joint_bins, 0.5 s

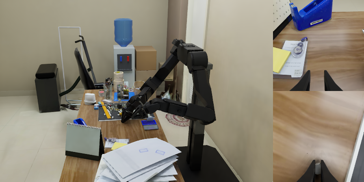R joints -40 -8 70 -60 -39 -41 49, 493 145 14, 53 21 -82, 38 -93 1, 8. L joints -2 -34 -6 110 32 14 -42, 434 326 135, 86 -3 -50, -3 -100 1, 20. Camera 533 1733 824, -8 -94 -34, -100 9 0

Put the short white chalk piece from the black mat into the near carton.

119 129 129 122 130 123 135 6 128 128 128 128 128 128 128 51
